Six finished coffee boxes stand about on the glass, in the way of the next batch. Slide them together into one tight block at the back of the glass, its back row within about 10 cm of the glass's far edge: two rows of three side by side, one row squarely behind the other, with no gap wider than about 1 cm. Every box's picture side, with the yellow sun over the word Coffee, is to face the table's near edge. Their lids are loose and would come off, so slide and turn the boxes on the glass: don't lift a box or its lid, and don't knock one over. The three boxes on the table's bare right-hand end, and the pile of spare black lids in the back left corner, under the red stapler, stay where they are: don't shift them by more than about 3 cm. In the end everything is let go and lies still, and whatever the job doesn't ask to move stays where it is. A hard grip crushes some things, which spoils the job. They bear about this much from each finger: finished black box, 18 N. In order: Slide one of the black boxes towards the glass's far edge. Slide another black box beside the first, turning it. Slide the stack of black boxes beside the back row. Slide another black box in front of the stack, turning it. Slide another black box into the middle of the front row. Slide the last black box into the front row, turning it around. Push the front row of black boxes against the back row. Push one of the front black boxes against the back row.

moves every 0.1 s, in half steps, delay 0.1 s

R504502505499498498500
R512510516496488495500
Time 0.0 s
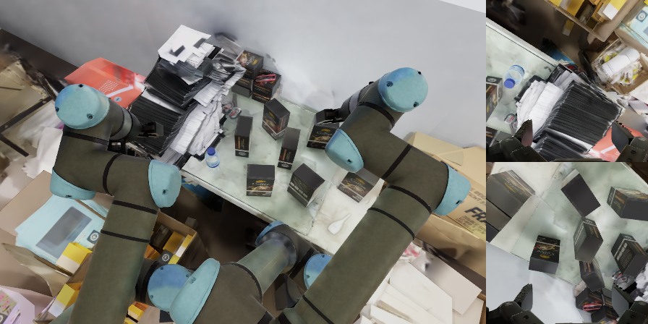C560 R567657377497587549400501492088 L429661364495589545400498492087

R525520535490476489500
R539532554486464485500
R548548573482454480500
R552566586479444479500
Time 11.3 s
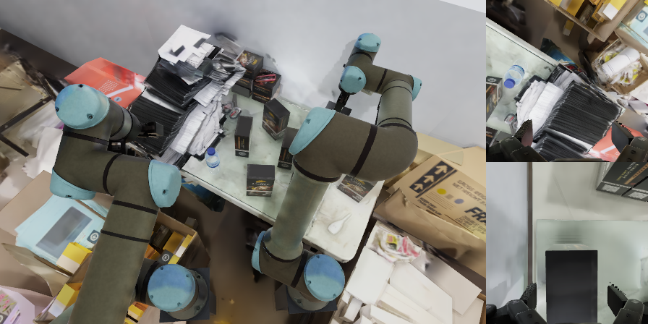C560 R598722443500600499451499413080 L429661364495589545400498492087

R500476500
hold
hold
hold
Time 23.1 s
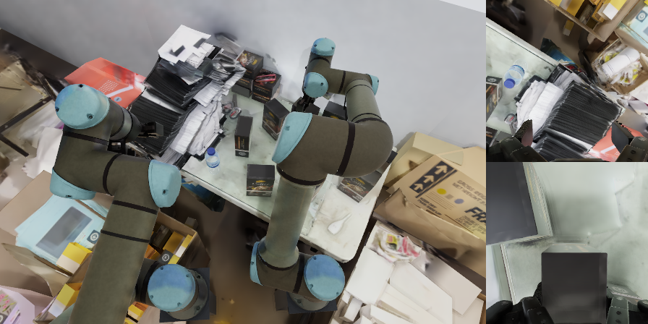C560 R566731447500600500435500424060 L429661364495589545400498492087

R510500515500488500500
R511500515500490500500
R513500518500488500500
R514500515500490500500
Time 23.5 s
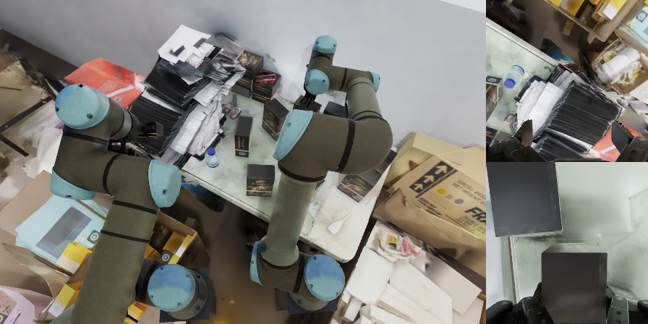C560 R568731450500600500443500418060 L429661364495589545400498492087

R513500514500492500500
R513500514500492500500
R510500511500494500500
R511500508
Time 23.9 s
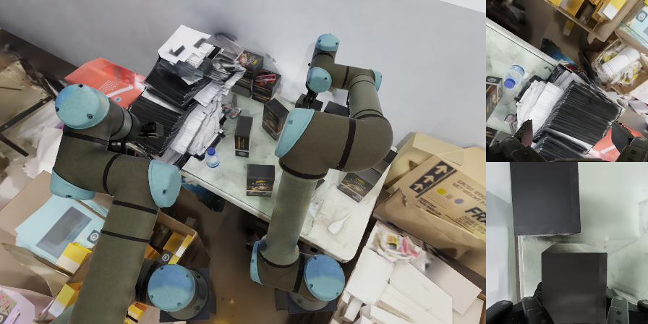C560 R570731452500600500448500415060 L429661364495589545400498492087

R510502506
R511502508500498500500
R510500506
R510500506
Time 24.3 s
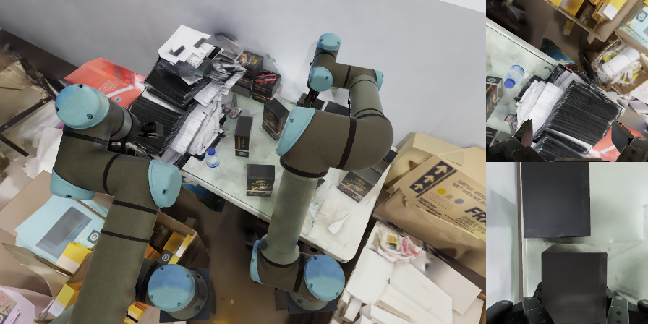C560 R571731454500600500449500414060 L429661364495589545400498492087

R509500505500498500500
R507500506
R506500504
R506500504
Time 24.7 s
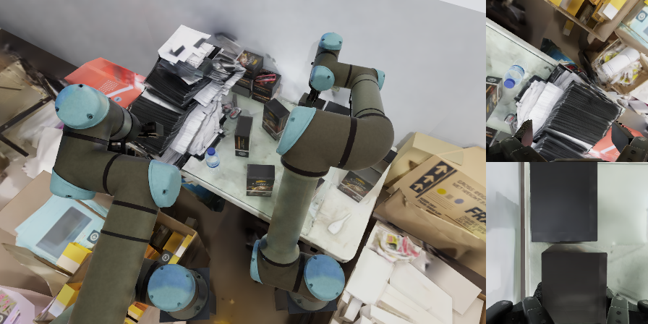C560 R573731454500600500451500413060 L429661364495589545400498492087

R506500504
R506500504
R505500502
R505500502
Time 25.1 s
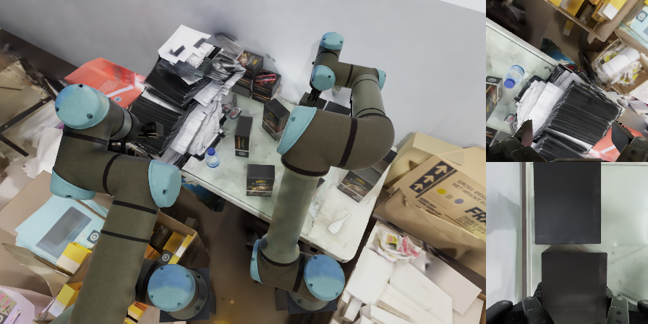C560 R574731455500600500451500413060 L429661364495589545400498492087

R505500502
R506500504
R506502504
R506502504
